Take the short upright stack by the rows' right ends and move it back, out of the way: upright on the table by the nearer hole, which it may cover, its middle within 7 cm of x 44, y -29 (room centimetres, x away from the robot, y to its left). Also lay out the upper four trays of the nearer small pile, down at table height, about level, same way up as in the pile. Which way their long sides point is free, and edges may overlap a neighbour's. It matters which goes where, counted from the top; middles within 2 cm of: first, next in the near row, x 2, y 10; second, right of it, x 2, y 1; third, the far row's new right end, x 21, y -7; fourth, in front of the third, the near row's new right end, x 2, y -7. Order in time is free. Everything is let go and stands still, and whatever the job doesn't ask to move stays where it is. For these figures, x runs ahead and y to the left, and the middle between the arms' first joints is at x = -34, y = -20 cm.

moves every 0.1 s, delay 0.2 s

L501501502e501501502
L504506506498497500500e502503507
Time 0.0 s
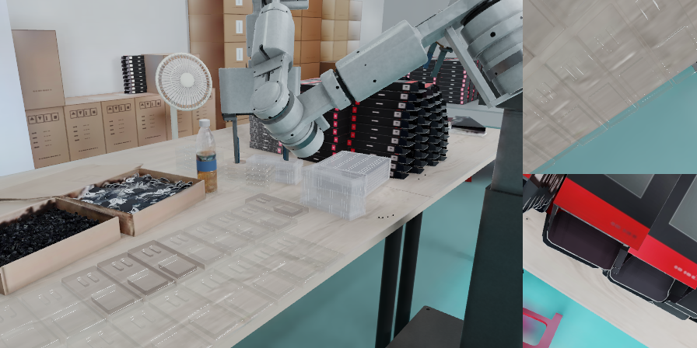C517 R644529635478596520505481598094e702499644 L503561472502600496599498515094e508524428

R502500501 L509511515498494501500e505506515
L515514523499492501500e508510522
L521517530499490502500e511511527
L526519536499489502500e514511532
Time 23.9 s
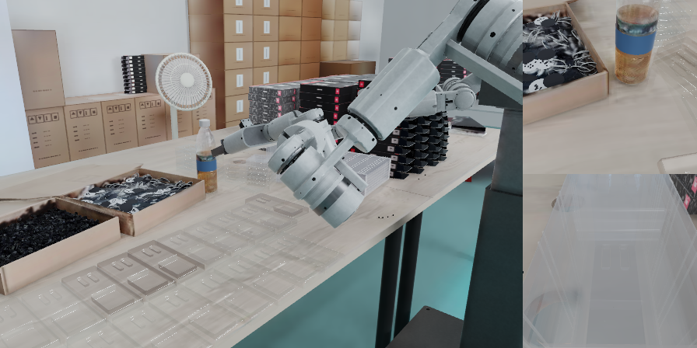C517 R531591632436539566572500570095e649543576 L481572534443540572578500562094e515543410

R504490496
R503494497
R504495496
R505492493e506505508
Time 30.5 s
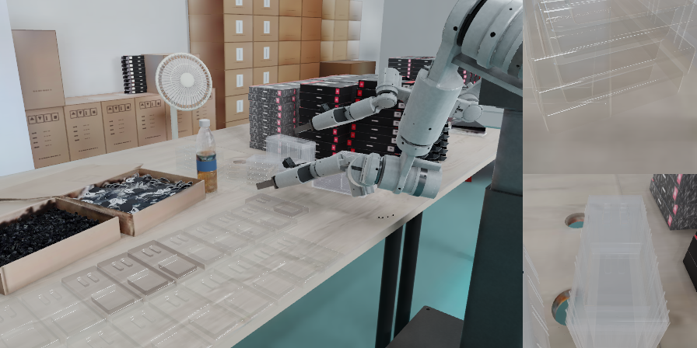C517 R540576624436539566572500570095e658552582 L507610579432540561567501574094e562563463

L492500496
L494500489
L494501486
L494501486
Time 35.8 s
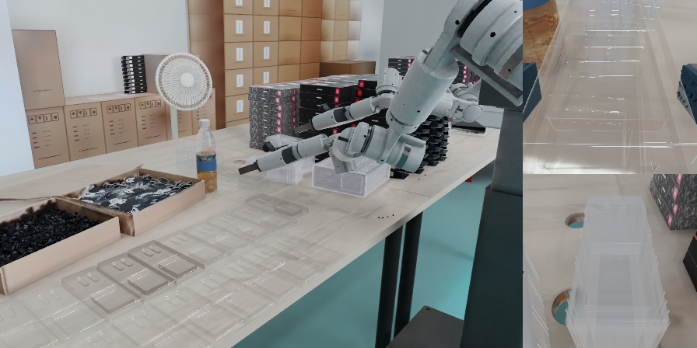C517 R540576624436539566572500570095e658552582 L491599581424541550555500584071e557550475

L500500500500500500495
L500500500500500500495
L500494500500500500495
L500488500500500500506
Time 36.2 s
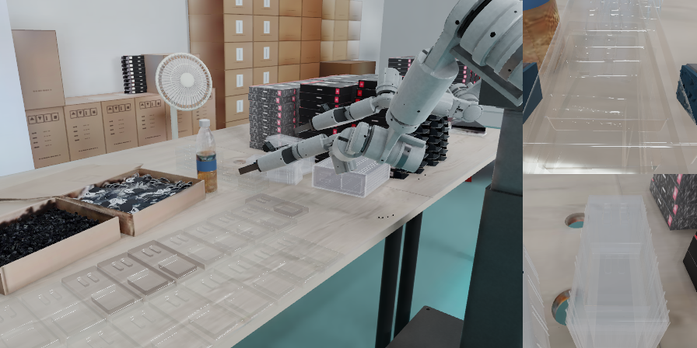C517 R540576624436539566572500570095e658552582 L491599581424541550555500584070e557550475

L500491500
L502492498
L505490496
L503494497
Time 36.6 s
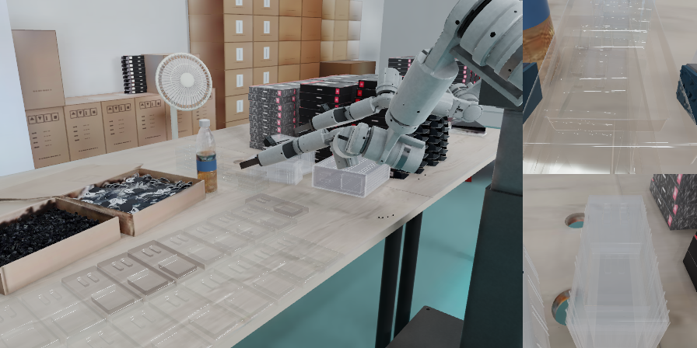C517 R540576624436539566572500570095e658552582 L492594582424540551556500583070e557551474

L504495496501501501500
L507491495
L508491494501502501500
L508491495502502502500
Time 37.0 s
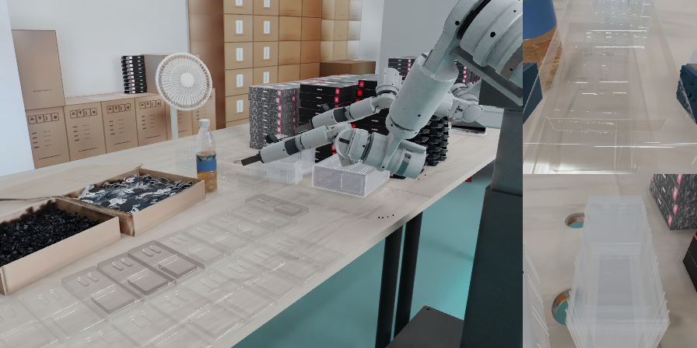C517 R540576624436539566572500570095e658552582 L493591580424539552556499583071e557554471

L508492493501502502500
L508492494501502502500
L506494496
L506494495501501501500
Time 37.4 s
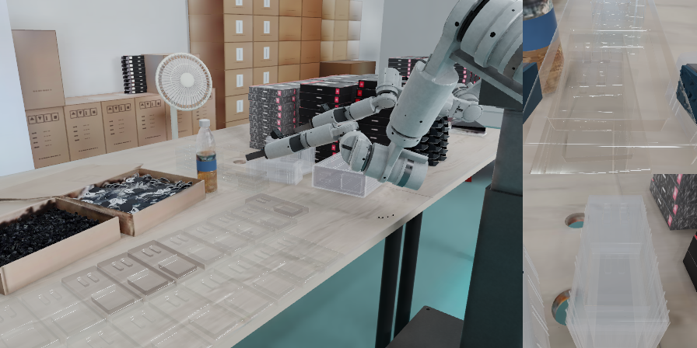C517 R540576624436539566572500570095e658552582 L497587578425536555559499581071e557558466

L508490495501502501500
L508491494501502502500
L508491494501502502500
L508492494501502502500
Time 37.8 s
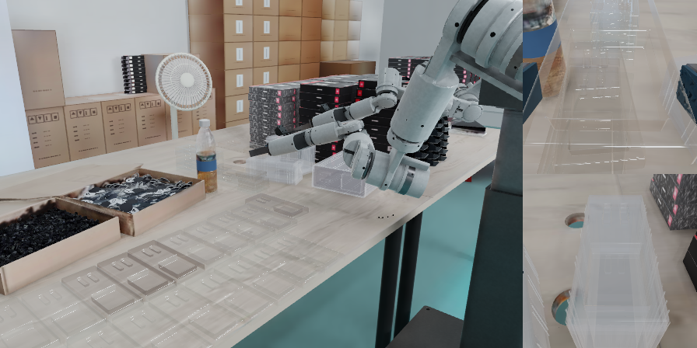C517 R540576624436539566572500570095e658552582 L500583576425534557561499579071e556561462

L508491495502502501500
L506493495e507508493
L506492495501501501500e509508493
L508492495501502502500
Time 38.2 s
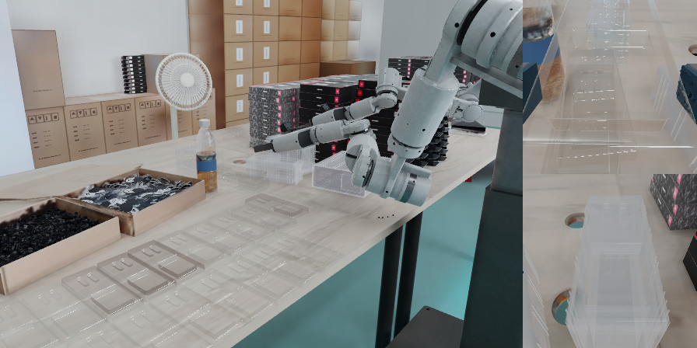C517 R540576624436539566572500570095e658552582 L503579574426531560563499578071e556564459

L509491494501502502500
L508491494501502502500
L508491495501502502500
L508490494501502502500e509508492
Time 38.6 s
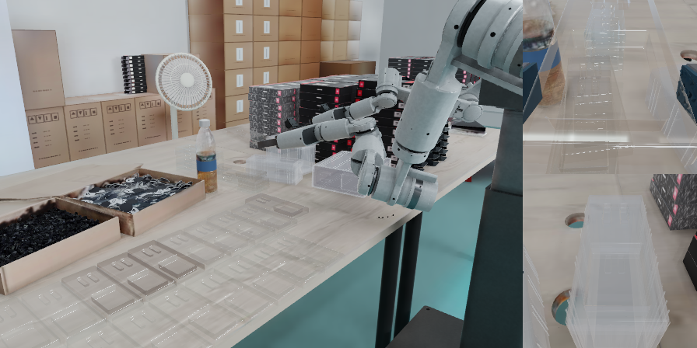C517 R540576624436539566572500570095e658552582 L507575572427528563565499576071e559566456

L506493496e511508494
L503498498
hold
hold
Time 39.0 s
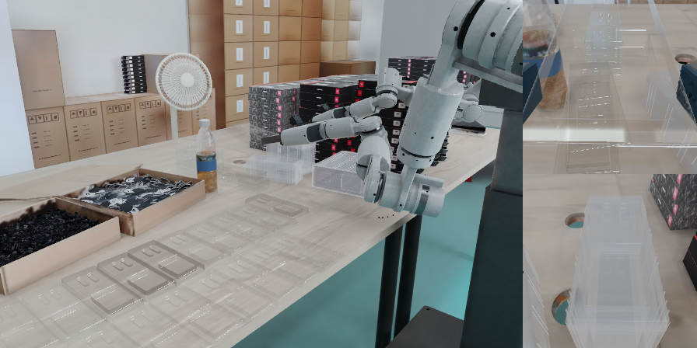C517 R540576624436539566572500570095e658552582 L509572569428526564566501575071e561569453

hold
L499504495e501503495
L498516482500498500500e503510483
L499532463500496501500e507517469
L502543446499494502500e512523453
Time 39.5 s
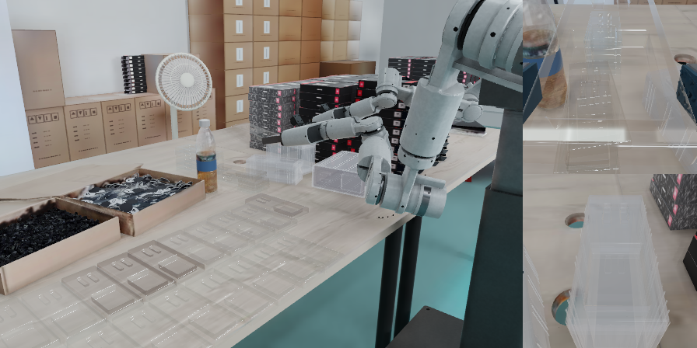C517 R540576624436539566572500570095e658552582 L509573568427526564566500575071e562570450

L507548433499494503500e517523442
L516548424499496503500e520521431
L525545416499497503500e524515422
L534537415500499503500e526507419
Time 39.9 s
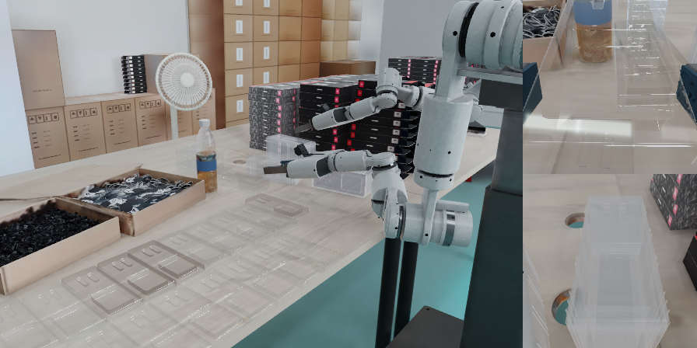C517 R540576624436539566572500570095e658552582 L511591544422523558560502580071e567578430

L542528418500501503500e526498419
L547520424500503502500e523490424
L549508432501505502500e520483429
L545502444502506500500e516480440
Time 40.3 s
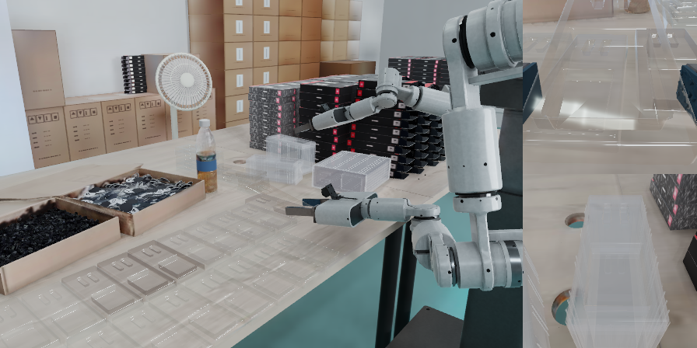C517 R540576624436539566572500570095e658552582 L526604509421519558559504580071e578581398

L540497455502506499500e512479451
L531495468501505499500e508483465
L519498482501503499500e505490481
L507499493e501496494
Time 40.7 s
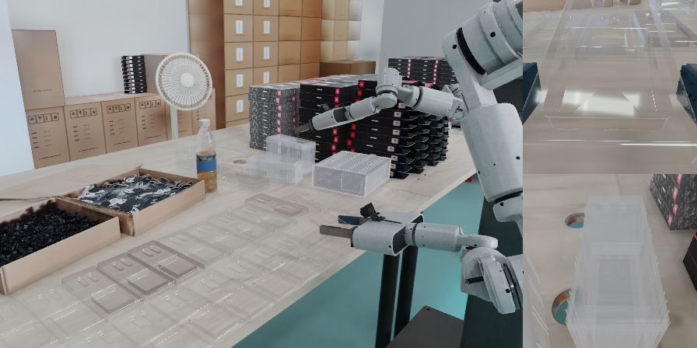C517 R540576624436539566572500570095e658552582 L544605487425518564565502576071e584574374

L501499498
hold
hold
hold
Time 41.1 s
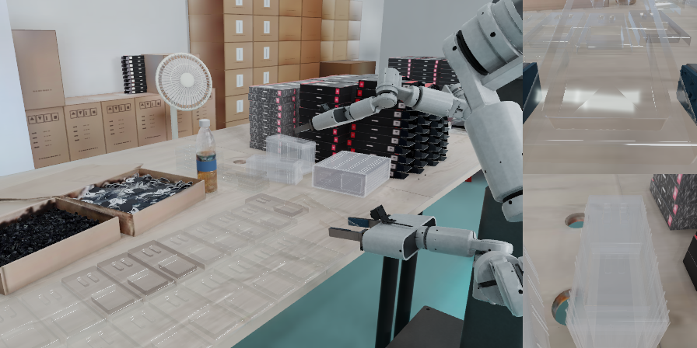C517 R540576624436539566572500570095e658552582 L548604484427517566567501574071e586571370

L500506500495500495500
L500511500491500490500
L502513500490500487500e524496493
L501512500490500487500e484504507
L501511499495499493500
L497509500e503500500
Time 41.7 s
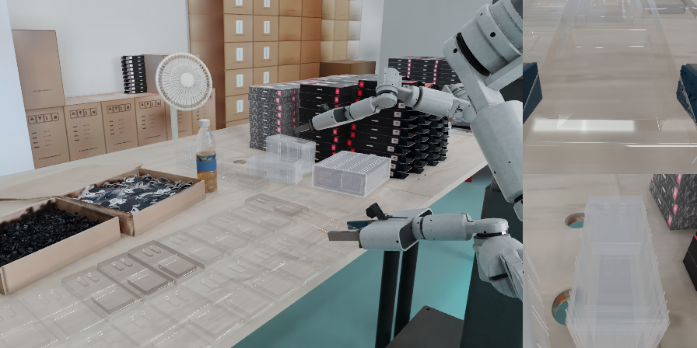C517 R540576624436539566572500570095e658552582 L548608484431536563567500574071e589570368

L500509500e523497493
L501510499
L501506500499500499514
L500501500499500500507e506499498
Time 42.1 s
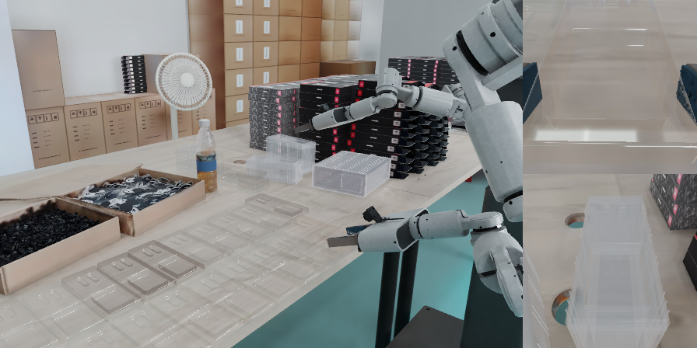C517 R540576624436539566572500570095e658552582 L548611484431539561566500575071e586571370

Le505499498
hold
hold
hold
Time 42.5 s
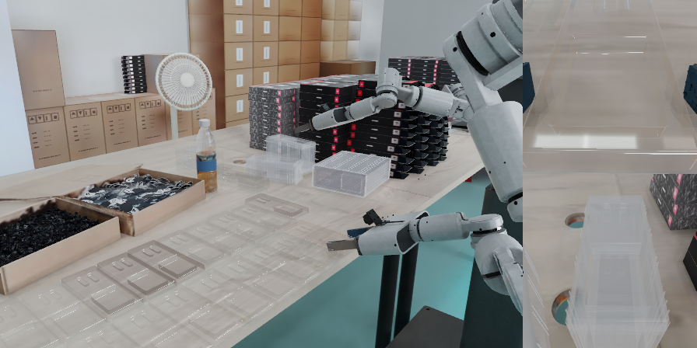C517 R540576624436539566572500570095e658552582 L548613483431540560566500575078e588571370

hold
L500494500
L500488500
L500491500e500499498
L500493501e457505513
L499489502
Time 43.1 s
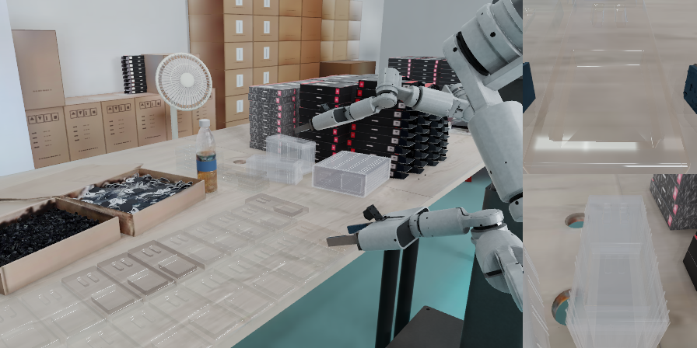C517 R540576624436539566572500570095e658552582 L548610484431540561566501575078e587571370

L494486504503501504516
L496488506506501506516
L496489506507500508508e514499496
L496488506507500508500e521500495
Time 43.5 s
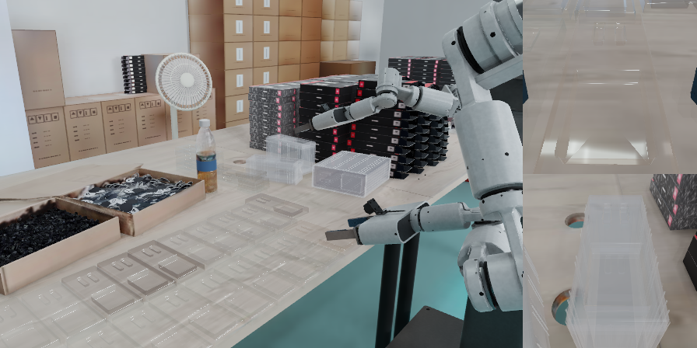C517 R540576624436539566572500570095e658552582 L547606484430536562566501575090e577572373

L499493503504500504500
hold
hold
hold
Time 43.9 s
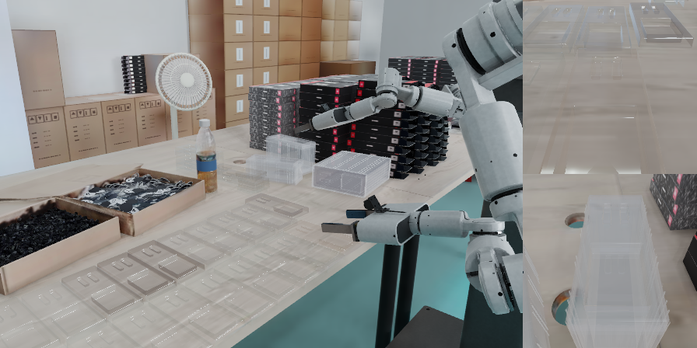C517 R540576624436539566572500570095e658552582 L546602487428525564566500575094e581572373

L498502505e499502504
L489505520500501503500e497509517
L477508540500501505500e492516535
L465509558500500506500e488520552
L454505574500499506500e484520567
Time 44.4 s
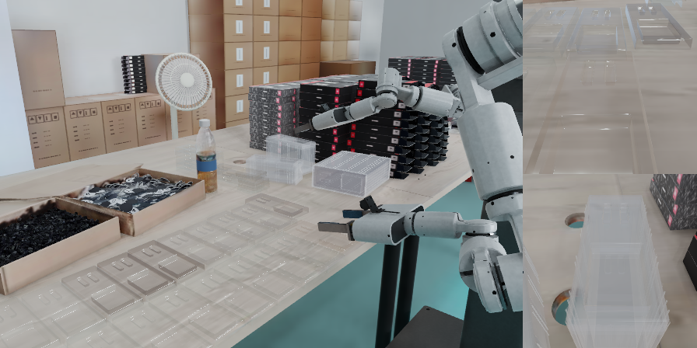C517 R540576624436539566572500570095e658552582 L543604493428524565567502574094e580575378

L445497584501499505500e479514578
L441487590502499503500e476506584
L442478592503499501500e475496587
L448468589504499499500e476487585
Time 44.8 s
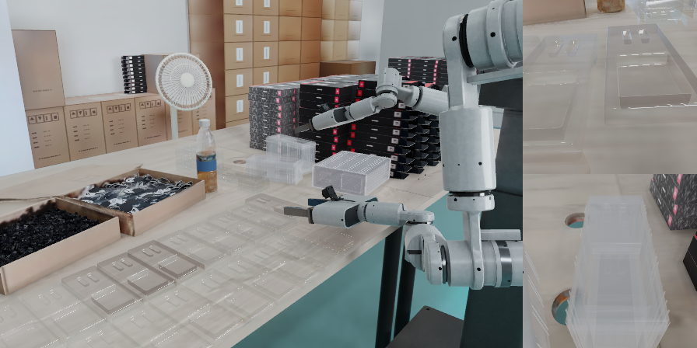C517 R540576624436539566572500570095e658552582 L522605524425518564566507575094e572581406

L458465579503500498500e480480575
L468463568504501497500e484477564
L480468552503501497500e489479547
L489480530e494486528
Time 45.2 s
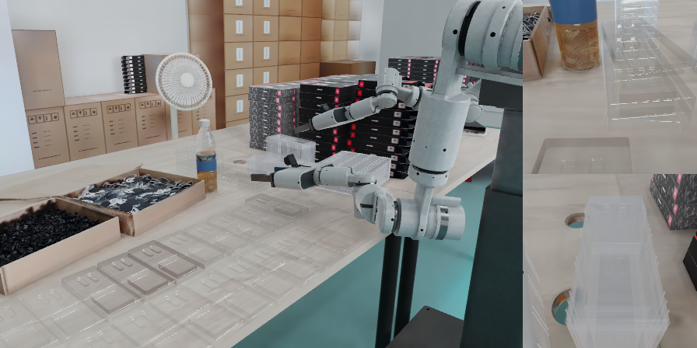C517 R540576624436539566572500570095e658552582 L502593559426517565566503575094e563576438

L496491512e498494510
L499498502
hold
hold
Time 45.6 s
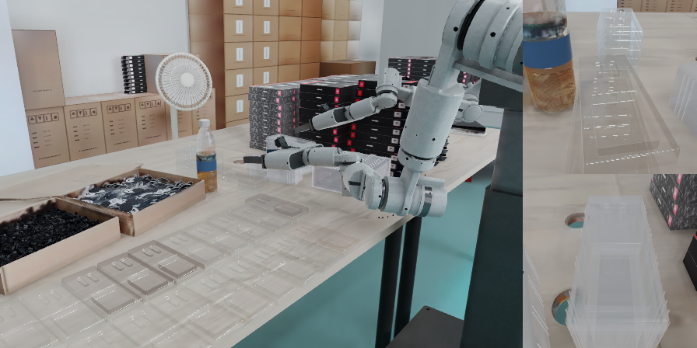C517 R540576624436539566572500570095e658552582 L498586570426517565566500575094e561570450

hold
L498505504499499498500e498496506
L494515514496497494500e495486523
L490521521493494489500e493474539
L489519520492491488500e493466546
L490513514492491490500e495465542
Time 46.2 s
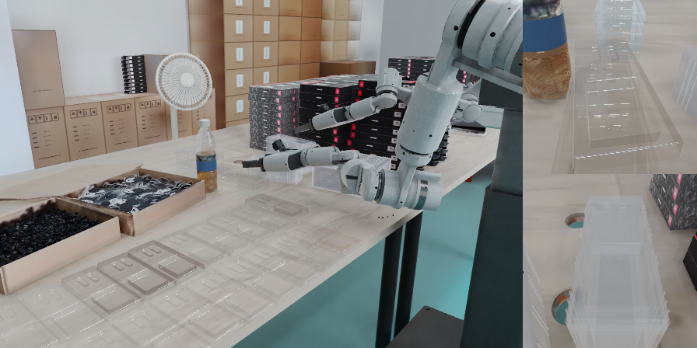C517 R540576624436539566572500570095e658552582 L496592574426525562564499577094e559566456

L493505507494494494500e497475527
L497501503498498498500e499490510
hold
hold
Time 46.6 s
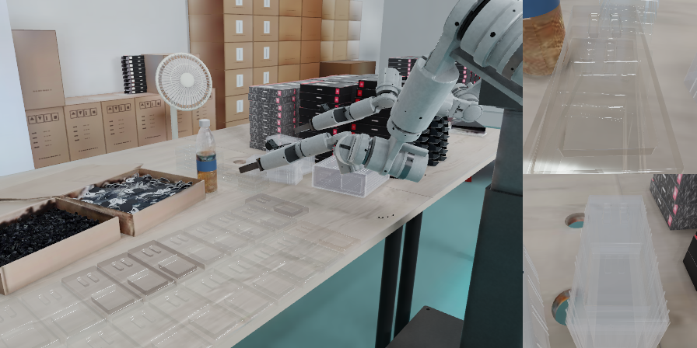C517 R540576624436539566572500570095e658552582 L493596579424540552556499583094e558555470

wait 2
L500503499
L500506499500499500500
L500509499
L500508500
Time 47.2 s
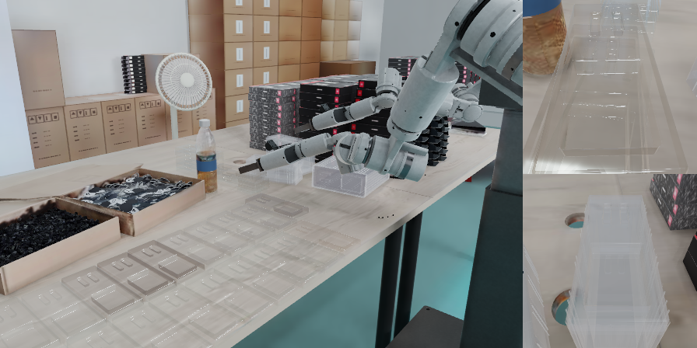C517 R540576624436539566572500570095e658552582 L492598578424540551555500583094e558555470

L500508501
L500508501
L500504500500500500495
L500501500500500500495
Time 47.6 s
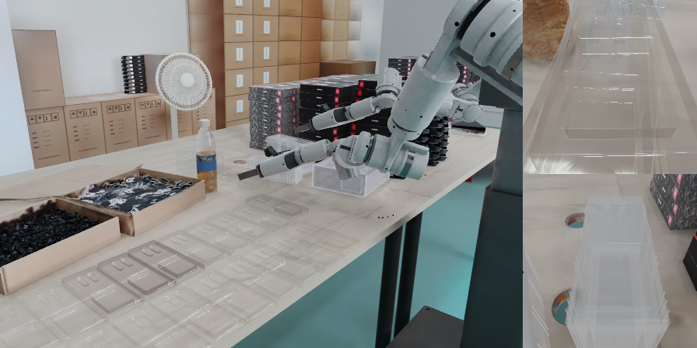C517 R540576624436539566572500570095e658552582 L492602578423540550555500584094e558554471

L501500501500500500491
L500500500500500500491
L500500500500500500491
L500500500500500500491
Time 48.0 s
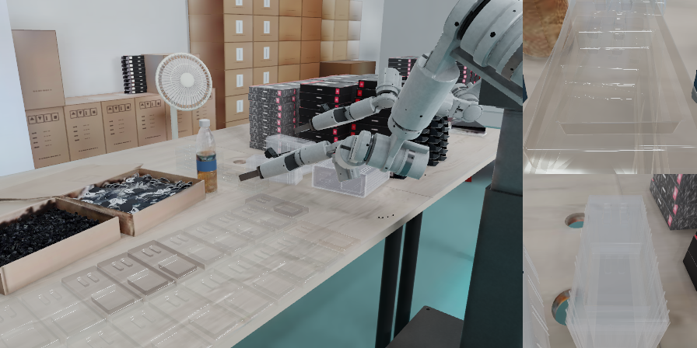C517 R540576624436539566572500570095e658552582 L492603578423540550555500584085e558554472

L500500500500500500491
L500500500500500500491
L500500500500500500491
L500500500500500500491
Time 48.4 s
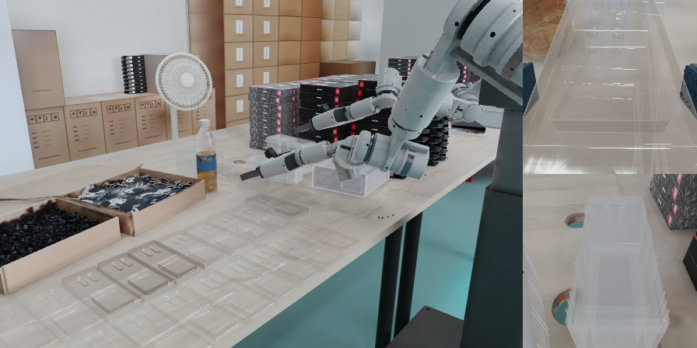C517 R540576624436539566572500570095e658552582 L492603578423540550555500584073e559554472

L500500500500500500491
L500500500500500500495
L500500500500500500495
L500494500500500500495
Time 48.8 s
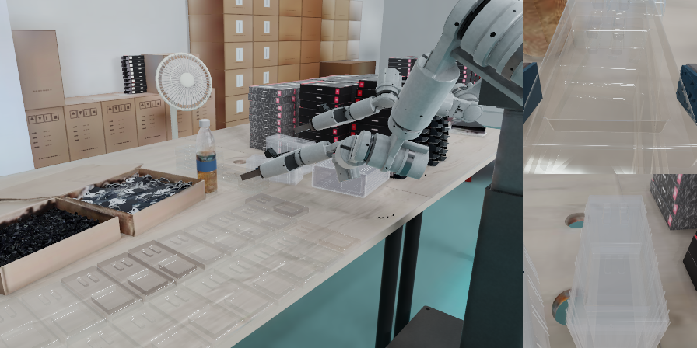C517 R540576624436539566572500570095e658552582 L492603578423540550555500584070e558554472

L500488500500500500506
L500492499
L502492498
L504489497
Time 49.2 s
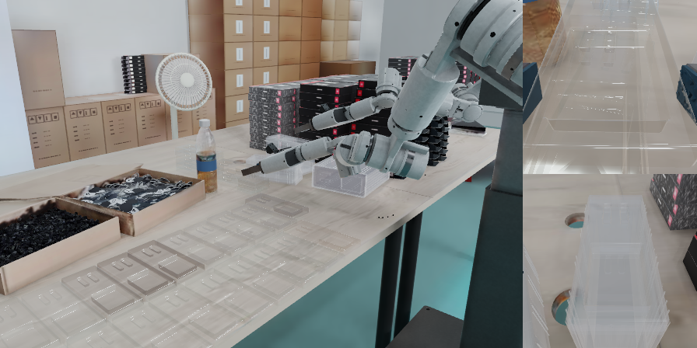C517 R540576624436539566572500570095e658552582 L493599579424540551556500583071e558554471

L503493498
L504495497501501501500
L507492495502503502500
L508492493502503502500
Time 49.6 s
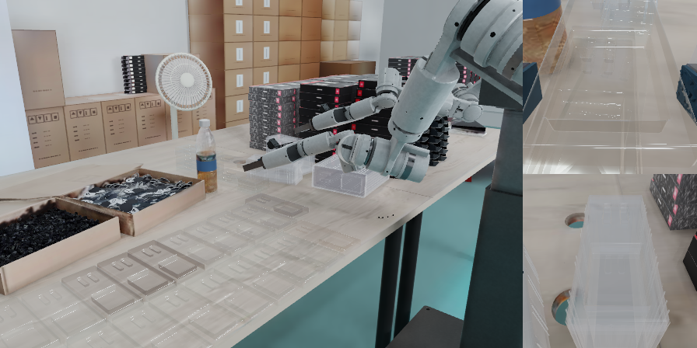C517 R540576624436539566572500570095e658552582 L494595578424539551556499583071e558556469

L508492493502503503500
L508491494502503503500
L508491494502503503500
L508492494502503502500
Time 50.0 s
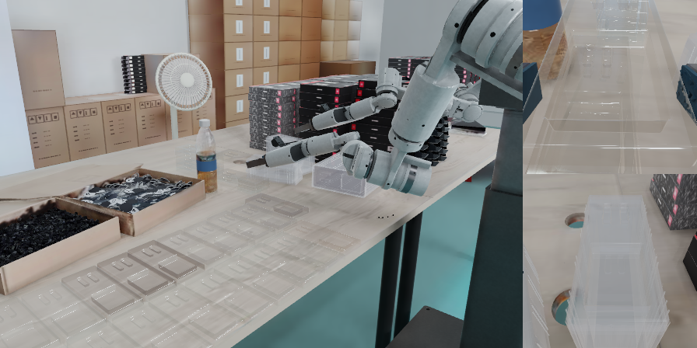C517 R540576624436539566572500570095e658552582 L498592576425535556559499580071e557561463

L508492494502503502500
L508491494502503503500
L508491494501504503500
L509491494501504503500e506511486
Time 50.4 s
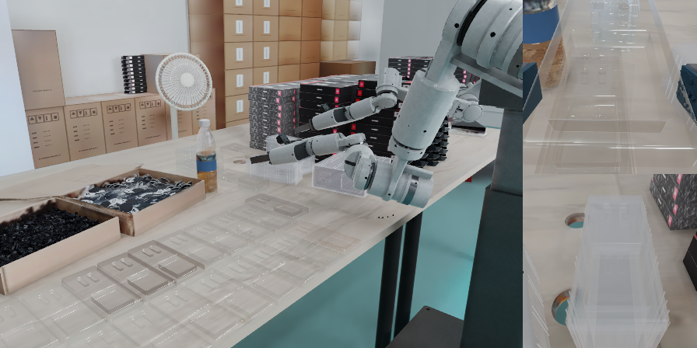C517 R540576624436539566572500570095e658552582 L501587573426530560563499578071e557565457

L508491495502503503500e510511487
L505496497
hold
hold
